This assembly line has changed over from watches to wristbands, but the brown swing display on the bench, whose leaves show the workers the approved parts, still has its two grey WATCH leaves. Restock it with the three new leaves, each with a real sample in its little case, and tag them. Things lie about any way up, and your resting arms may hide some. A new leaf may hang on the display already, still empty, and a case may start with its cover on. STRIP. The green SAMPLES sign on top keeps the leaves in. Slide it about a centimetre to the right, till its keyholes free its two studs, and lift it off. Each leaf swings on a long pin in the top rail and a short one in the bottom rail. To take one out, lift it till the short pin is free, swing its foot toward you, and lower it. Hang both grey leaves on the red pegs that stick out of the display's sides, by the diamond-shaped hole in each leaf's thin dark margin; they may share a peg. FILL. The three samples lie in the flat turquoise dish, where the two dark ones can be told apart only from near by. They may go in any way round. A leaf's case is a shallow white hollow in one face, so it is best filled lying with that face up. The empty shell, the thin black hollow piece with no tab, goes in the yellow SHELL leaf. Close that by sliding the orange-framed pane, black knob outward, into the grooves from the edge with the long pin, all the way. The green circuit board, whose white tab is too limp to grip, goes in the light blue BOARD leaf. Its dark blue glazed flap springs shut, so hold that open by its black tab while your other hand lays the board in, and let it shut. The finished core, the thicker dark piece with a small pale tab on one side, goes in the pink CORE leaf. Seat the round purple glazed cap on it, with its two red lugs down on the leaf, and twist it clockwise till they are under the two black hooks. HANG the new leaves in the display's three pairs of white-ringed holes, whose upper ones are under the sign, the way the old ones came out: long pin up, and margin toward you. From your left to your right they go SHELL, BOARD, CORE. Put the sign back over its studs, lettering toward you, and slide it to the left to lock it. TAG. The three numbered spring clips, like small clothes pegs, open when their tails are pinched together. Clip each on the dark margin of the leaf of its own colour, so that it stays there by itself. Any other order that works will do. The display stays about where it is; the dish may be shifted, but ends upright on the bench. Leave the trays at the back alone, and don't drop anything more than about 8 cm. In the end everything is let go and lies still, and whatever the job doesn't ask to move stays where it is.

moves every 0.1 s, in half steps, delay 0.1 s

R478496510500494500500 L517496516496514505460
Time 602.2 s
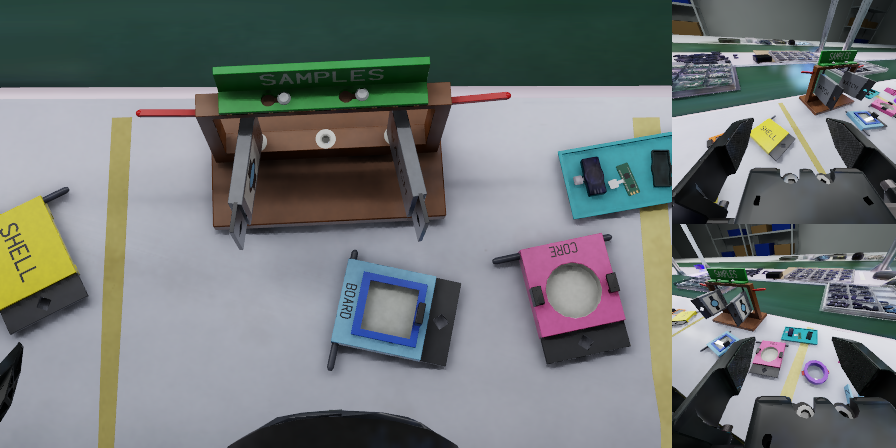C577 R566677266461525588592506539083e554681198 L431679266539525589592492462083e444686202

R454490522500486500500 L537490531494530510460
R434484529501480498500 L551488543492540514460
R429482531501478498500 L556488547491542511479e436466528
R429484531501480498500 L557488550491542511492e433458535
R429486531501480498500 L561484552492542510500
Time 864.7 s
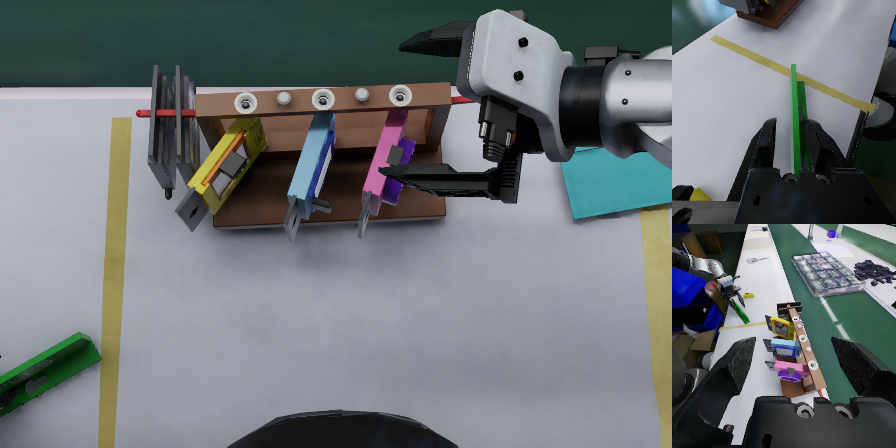C577 R505659298411542515517501599082e570643253 L430709259566564539551499414030e419655210

L511512500
L511512500
L510510498
L508508497
L505504498
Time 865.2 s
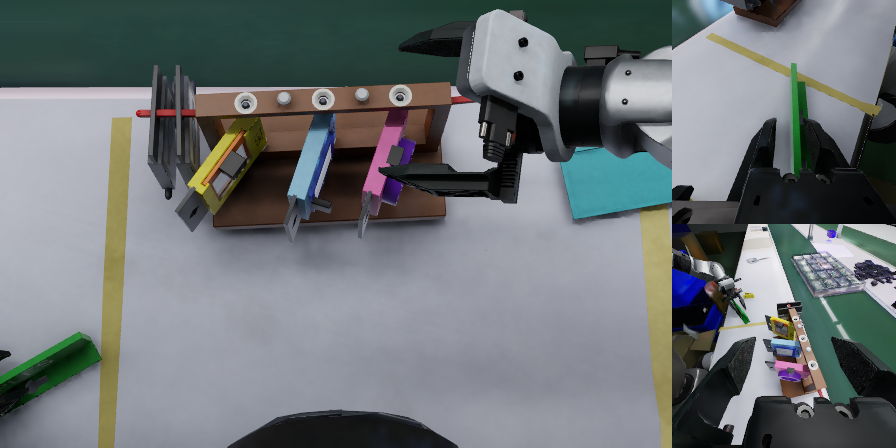C577 R505659298411542515517501599082e570643253 L431711260566564539551499414030e419655210

L503504497
L504504495
L504504495
L503502497
hold
hold
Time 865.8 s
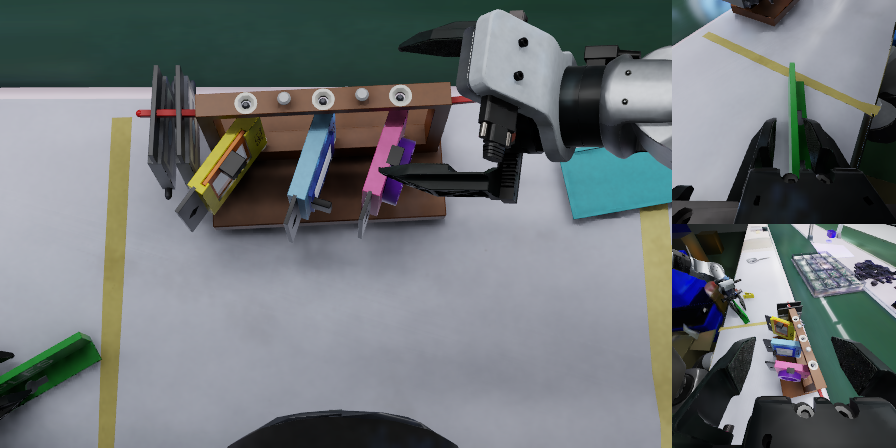C577 R505659298411542515517501599082e570643253 L432711259567564538550498414030e419655210

hold
hold
L500500500500500500471
L500500500500500500471
L500500500500500500485
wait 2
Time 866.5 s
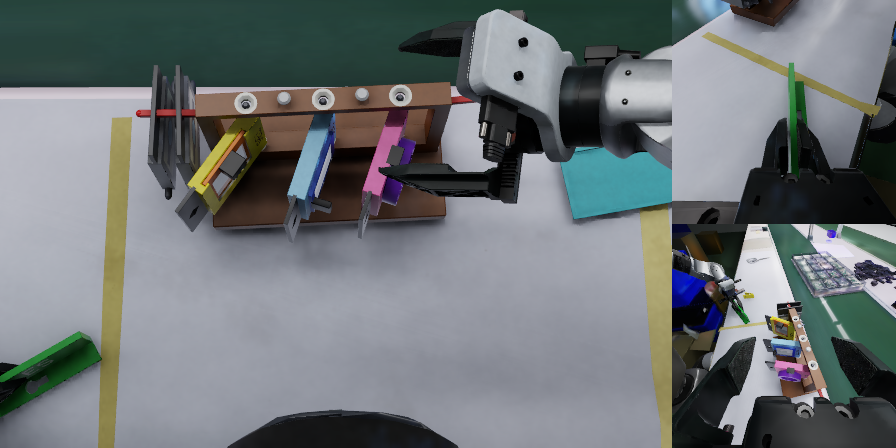C577 R505659298411542515517501599082e571643253 L432711259567564538550499414006e419654211

hold
R503500497501510498500 L508472506502504496496
R507500494500522496500 L519444512500508494496
R505500487497524497500 L523426523504510491496
R502502484494524498500 L537428541508514486496
R504504484494526498500 L549436553510518482496
R507504483494526498500 L556442552509522480496
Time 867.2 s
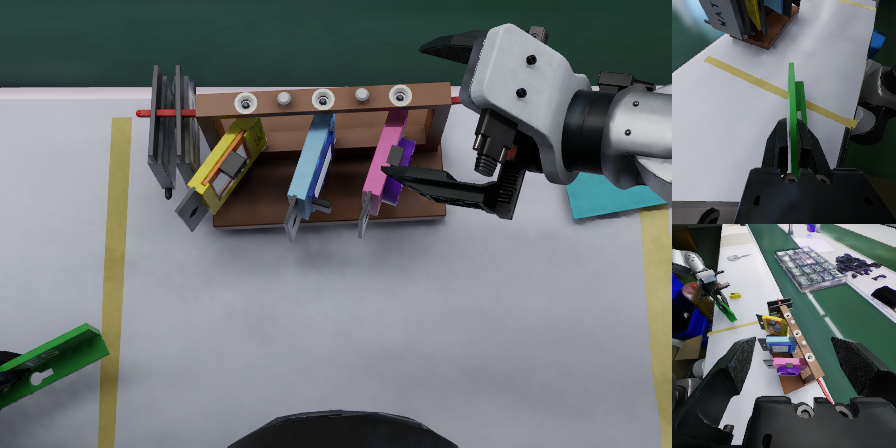C577 R507659298417545532535499594082e573641248 L438700263574560531542496409006e418648213

R502504486494516500500 L540464530504514486496
R508506482494516498500 L537470524499512487496
R515508476496522498500 L545464532499514487496
R521510470495526496500 L556452543502518486496
R508504475496516500500 L539470525498514488496
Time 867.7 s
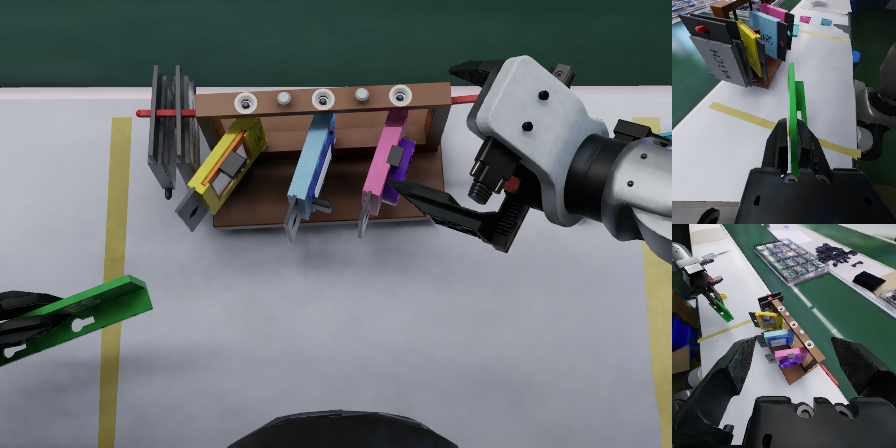C577 R511660294425549545551499586082e576638243 L448691272583550523529495405006e417649220

R499502487497506503500 L540472523496512490496
R498504495 L546468530498510490496
R501506498 L557458539498512488496
R503504499 L541472526497508492496
R503506499 L541474526496508494496
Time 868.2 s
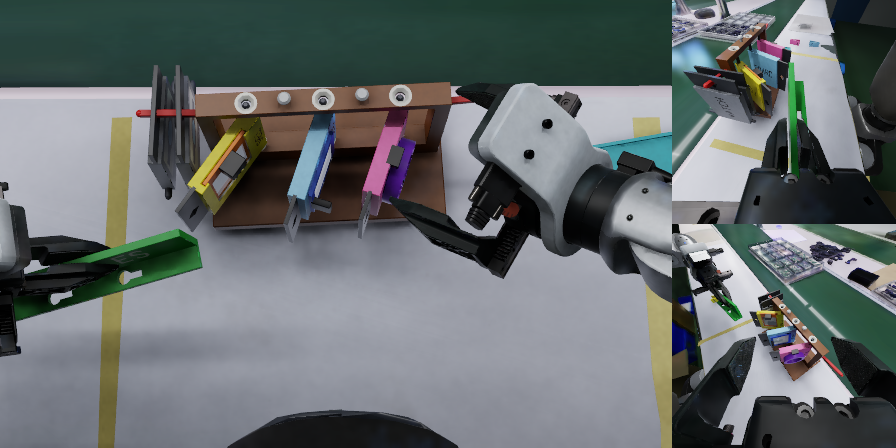C577 R511660292425548546552500585082e577636239 L458683279589544515520493402006e418652227

R503504499 L546470530499508497496
L559458540502510496496
L539474525498506499496
Re500510504 L540476528
Re500510504 L547468533499504502496
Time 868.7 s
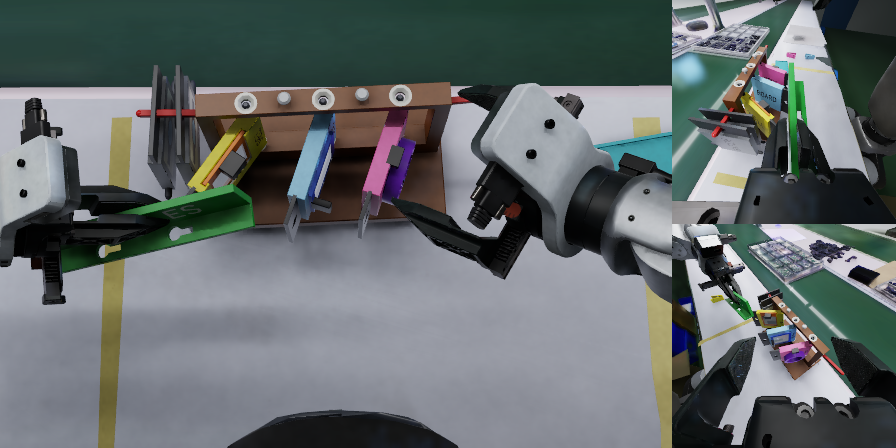C577 R511660292425548546553501585082e577637239 L468677285590543510515491402006e420655236

L560456543504506502496
R500496504 L540472530
L540476530500504506496
L545470536501504509496
L559462544502506510496
